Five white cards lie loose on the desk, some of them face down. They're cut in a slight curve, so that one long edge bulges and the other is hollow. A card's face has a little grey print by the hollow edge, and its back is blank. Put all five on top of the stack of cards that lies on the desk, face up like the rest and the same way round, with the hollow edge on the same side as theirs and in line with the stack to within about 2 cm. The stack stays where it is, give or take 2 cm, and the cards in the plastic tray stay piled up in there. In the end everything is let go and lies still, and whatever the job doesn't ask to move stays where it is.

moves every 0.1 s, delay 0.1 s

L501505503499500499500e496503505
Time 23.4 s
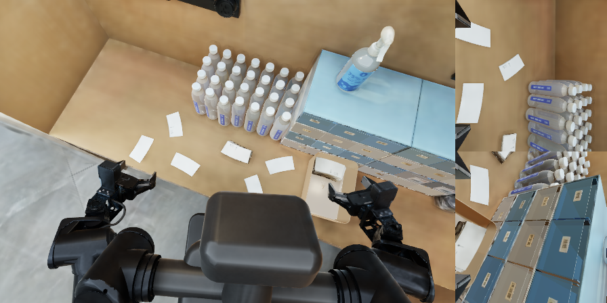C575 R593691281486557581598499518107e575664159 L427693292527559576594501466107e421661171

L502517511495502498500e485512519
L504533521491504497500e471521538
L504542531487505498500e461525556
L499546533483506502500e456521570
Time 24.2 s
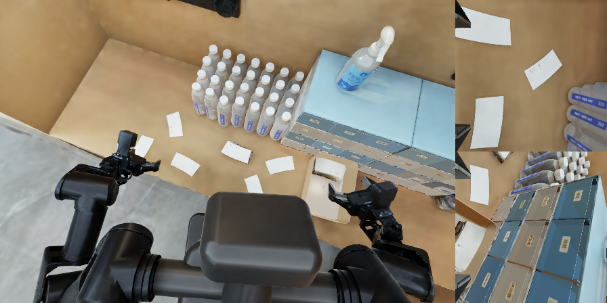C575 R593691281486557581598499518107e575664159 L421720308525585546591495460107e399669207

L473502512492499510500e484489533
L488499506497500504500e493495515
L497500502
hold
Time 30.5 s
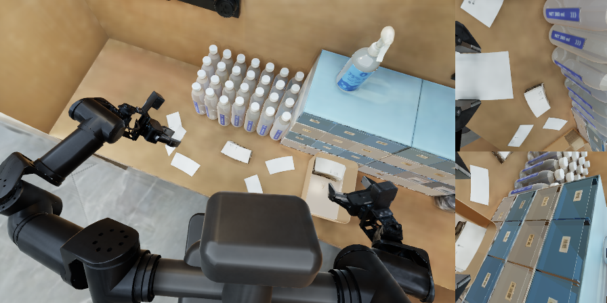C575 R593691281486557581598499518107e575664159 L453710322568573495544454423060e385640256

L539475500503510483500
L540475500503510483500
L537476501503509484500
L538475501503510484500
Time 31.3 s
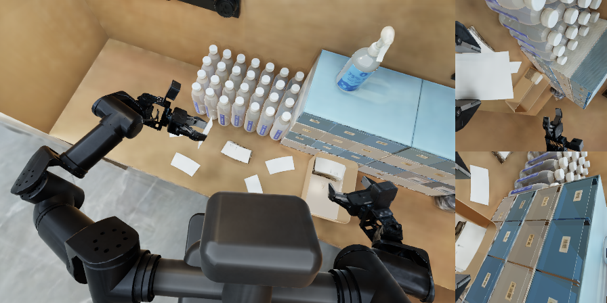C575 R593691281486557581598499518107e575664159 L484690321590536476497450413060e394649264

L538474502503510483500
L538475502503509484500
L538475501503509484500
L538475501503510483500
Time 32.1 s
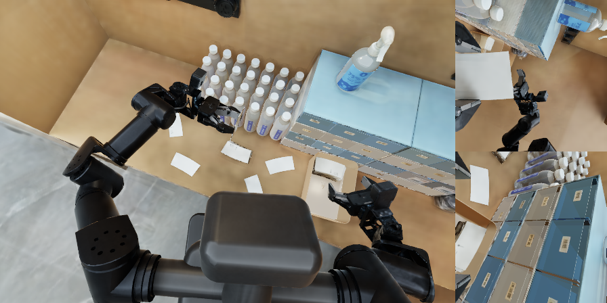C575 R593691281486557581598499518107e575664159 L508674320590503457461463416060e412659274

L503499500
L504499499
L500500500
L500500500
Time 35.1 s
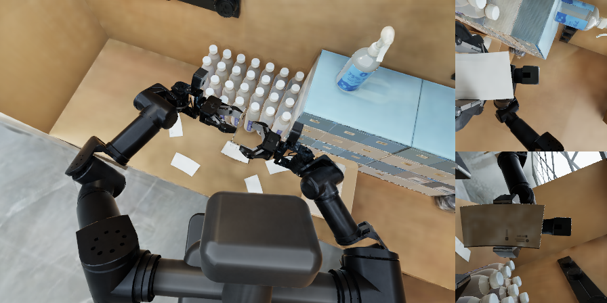C575 R508683317410497544540536584107e596683216 L509673321590503457460464416060e413659274

hold
hold
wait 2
R499500500500500500473 L505500498
R499500500501500501473 L510500495
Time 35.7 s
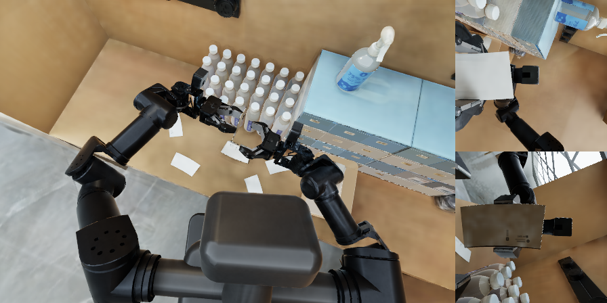C575 R508683317410498543540536584104e596683217 L509673321590503457460464415060e413659274

R500499500501500501479 L514501493
R500500500500500500495 L514501492
R499500500500500500490 L509501494
R500499500500500500490 L505501496
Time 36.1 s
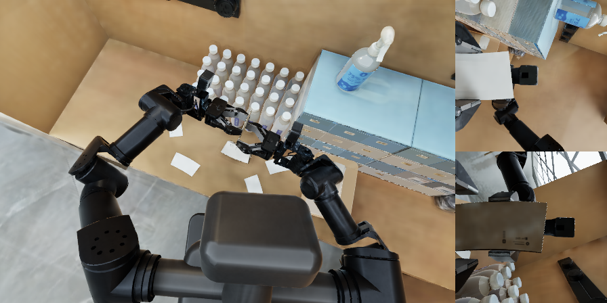C575 R508683317410497543539536585078e596683217 L514673318590503457460465415060e414660274

R500499500500500500476 L502501498
R500499500500500500481 L502501499
R500500500500500500488
R500500500500500500495
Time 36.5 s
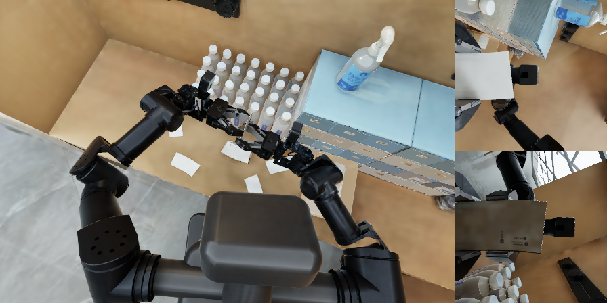C575 R508683317410497543539536585060e596683217 L515673318590503457460465415060e414661274

R500500500500500500495 L501501499499500501514
R500500500500500500495 L500501499499500501506
R501498500500500500505 L498498501500500500510
R502496499 L496495502500500500505
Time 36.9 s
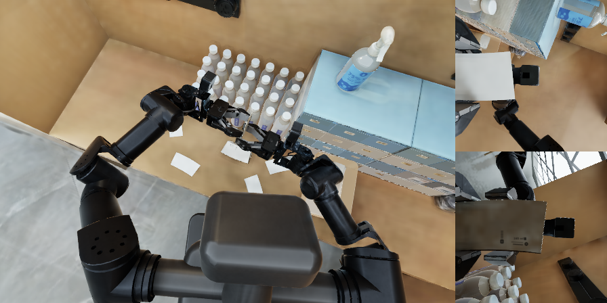C575 R508683317410497543539536585060e596683217 L515674318590503456460464416069e414660274

R506488498 L485486507
R509482496 L474479512
R511479496 L469475517
R512479495 L470475516
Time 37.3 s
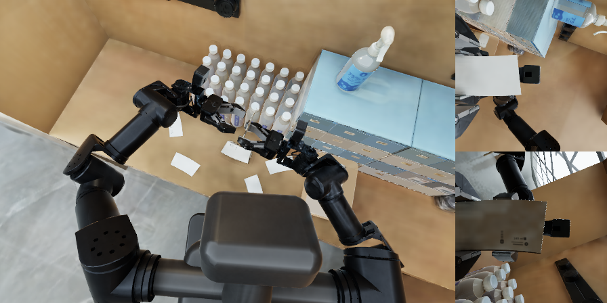C575 R510677316410497543539536585060e598682216 L509668320590502456460463416073e412658275

R508488497 L481484511
R503496499 L493493505
L499499501
hold
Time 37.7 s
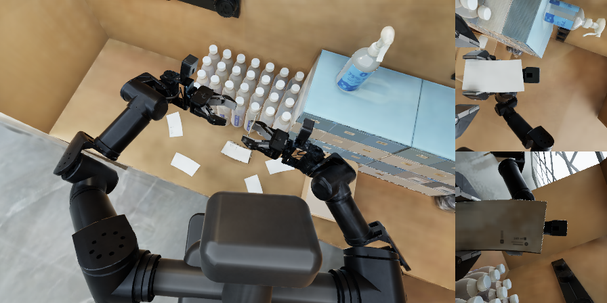C575 R512673315410497543539536585060e601679217 L503663324590503456460464416073e409654276

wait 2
R496508499499498496500e503498506
R487527498496495485500e511492521
R486549497494492473500e520483538
R498560498495491465500e525475546
R516557503497494465500e523473542
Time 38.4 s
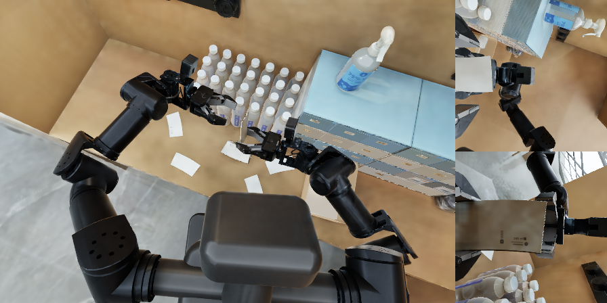C575 R508688313410524535542532585060e605676224 L503663324590503456460464416073e409654276

R520537505499497475500e516479529
R512515504500499489500e507489513
R503503503500500497500
hold
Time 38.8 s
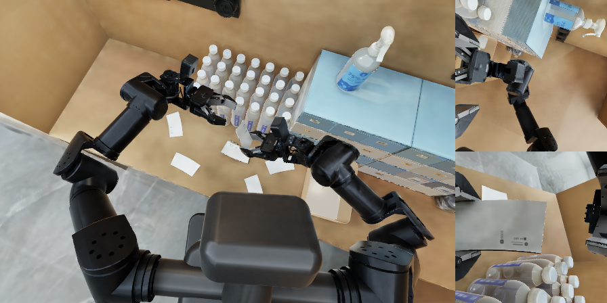C575 R514701314419550531546522586060e611669234 L503663324590503456460464416073e409654276

hold
hold
hold
R497505500499500498500e497501504
R490519500495499494500e490502516
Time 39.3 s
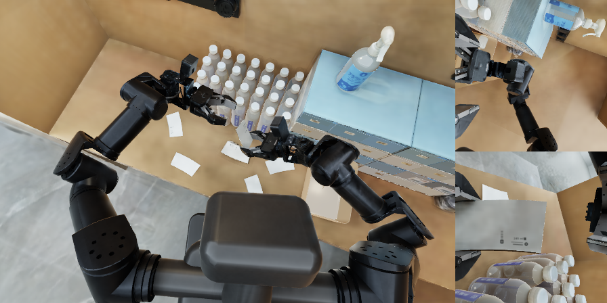C575 R514701314419550531547522586060e610669235 L503663324590503456460464416073e409654276

R481535498491497488500e481502532
R476546495489494481500e472499547
R479549493490491474500e465493556
R491545495493489469500e462485560
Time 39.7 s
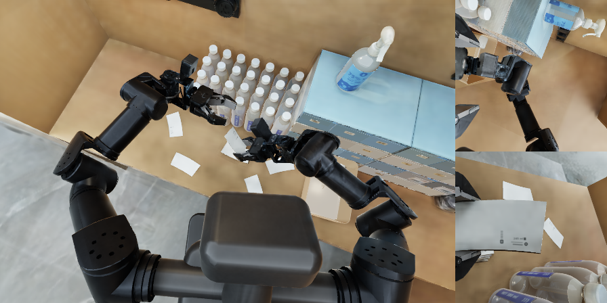C575 R508718311432571519548524585060e603669248 L503663324590503456460464416073e409654276

R507537500497489465500e462477558
R522525507501490465500e465473550
R526512513503491471500e472474538
R520503513503494481500e483481524
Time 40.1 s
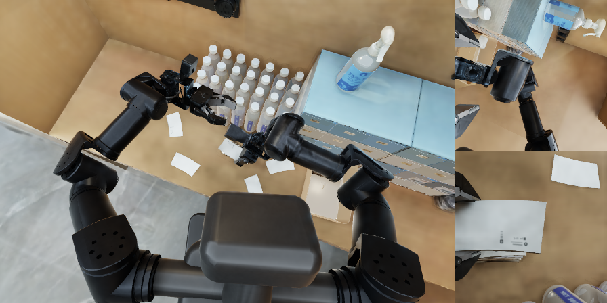C575 R514734311474596507542505591060e589662268 L503663324590503456460464416073e409654276

R509499508502497492500e492491510
R502499503
hold
hold
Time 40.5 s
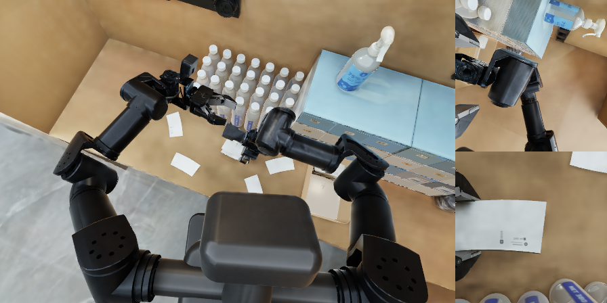C575 R517734313481598508540500592060e586659272 L503663324590503456460464416073e409654276

hold
R500504500
R500509500501501500500
R501509500
R500507498e501495504
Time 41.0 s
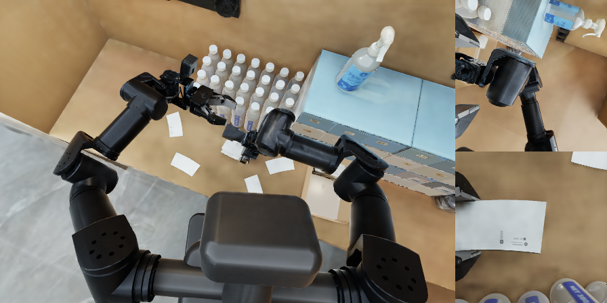C575 R517735313481598509540500592060e586659272 L503663324590503456460464416073e409654276

R500503499500500500514e502490506
R504500504501500499514
R502493504501500499511
R501488501
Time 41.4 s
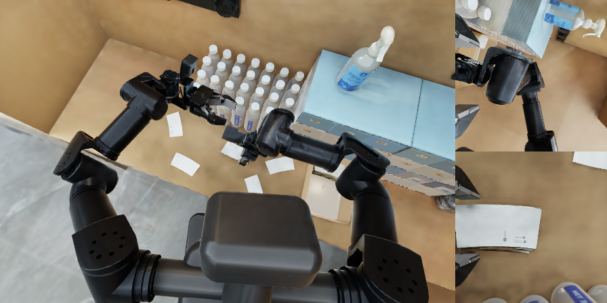C575 R517736312481598509540500592071e586656274 L503663324590503456460464416073e409654276

R505486500500494498500
R509488499500488497500e508467517
R515489501501486495500e509460519
R519488504501485493500
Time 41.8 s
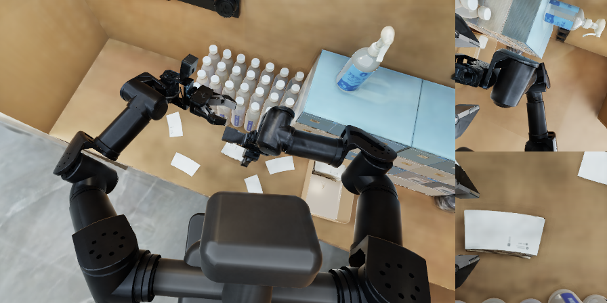C575 R519732310484599505528500596073e588648278 L503663324590503456460464416073e409654276

R517488503501485493500
R515489501501485494500
R512491500500488496500
R510493501500491496500
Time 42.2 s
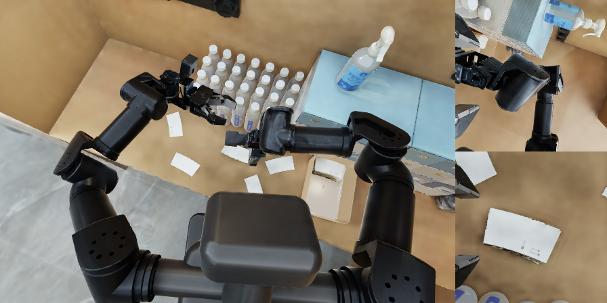C575 R524729310490599502510499599073e590638282 L503663324590503456460464416073e409654276

R506496501501496498500
R501498501
Re499495502
Re499495502
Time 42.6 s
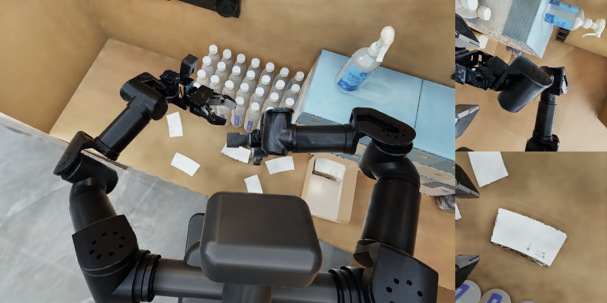C575 R526727310492600502505499600073e590634283 L503663324590503456460464416073e409654276

R501499502
hold
hold
hold
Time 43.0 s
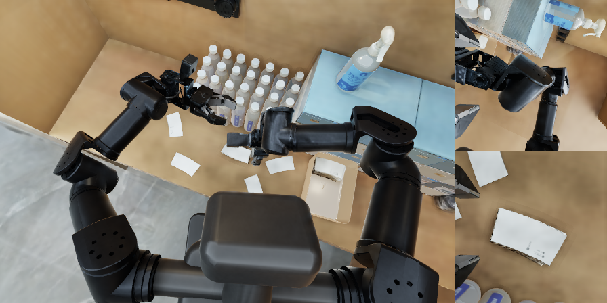C575 R526727311492600502505498600073e590633283 L503663324590503456460464416073e409654276

hold
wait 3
R503502501500499499500e501498500
R512508501501496498500e505494500
R525515500502492497500e510488499
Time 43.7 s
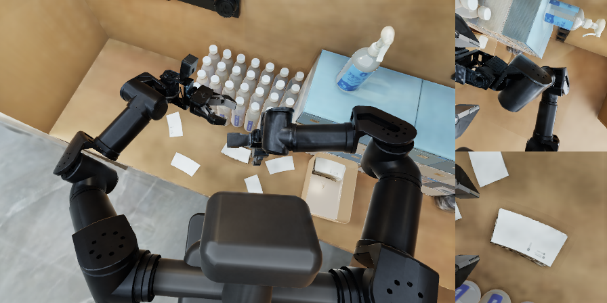C575 R527728311493600503502498600073e591632283 L503663324590503456460464416073e409654276

R539521497502490496500e516483497
R548522493501489495500e518481495
R553521488499489495500e519480494
R551517484497490495500e518481494
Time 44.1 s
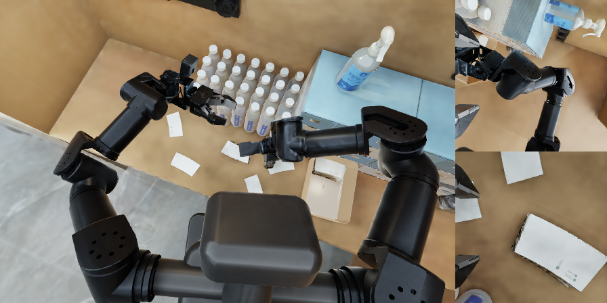C575 R541736309496600504488496599073e596627282 L503663324590503456460464416073e409654276

R544512484497493496500e514484494
R528507488498496498500e509490496
R513502496e504495498
R503500500
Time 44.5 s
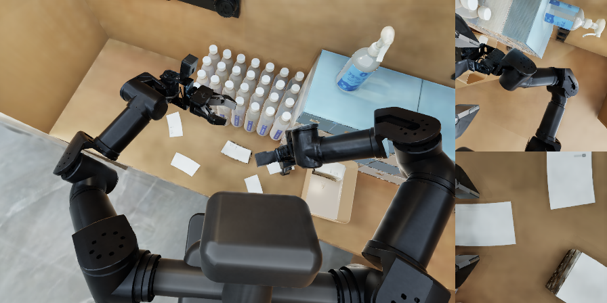C575 R555741303500600500480500598073e601622280 L503663324590503456460464416073e409654276

hold
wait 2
R500503499
R500507499
R500509498
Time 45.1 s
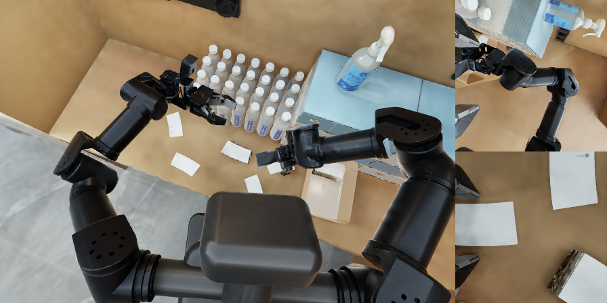C575 R555741303500600500480500598073e601622280 L503663324590503456460464416073e409654276

R501509498
R500507499
R500506499
R500505500
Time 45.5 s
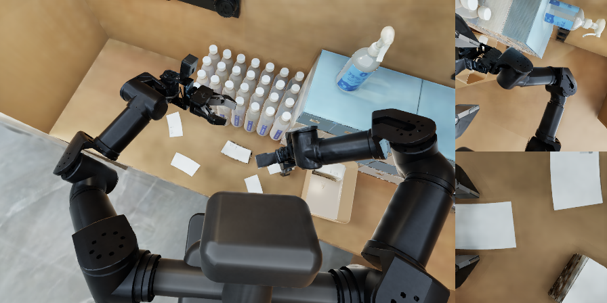C575 R555744303500600500480500598073e601623280 L503663324590503456460464416073e409654276

R500505500
R500505500
R500505500
R500504500
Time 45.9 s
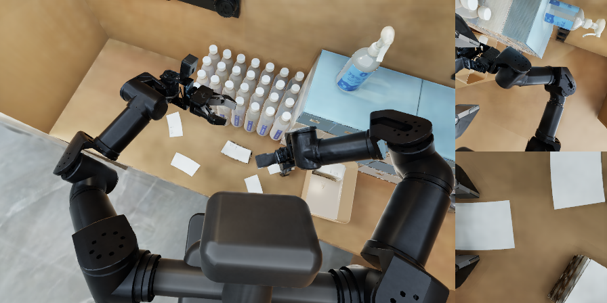C575 R555745303500600500480500598073e600625280 L503663324590503456460464416073e409654276

R500504500
R500503499500499499493
R501502499500499500492
R501500499500500500487
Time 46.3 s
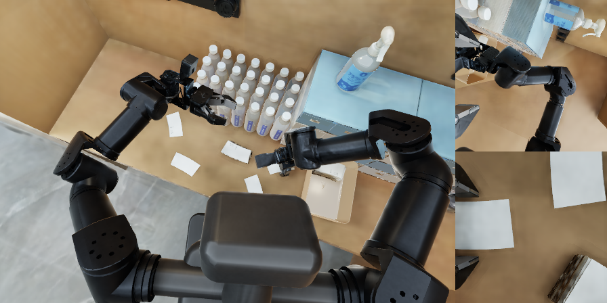C575 R555745303500600500479500598074e600625280 L503663324590503456460464416073e409654276

R501499499500500500488
R501499499500500500483
R501499499500500500487
R501500500500500500491
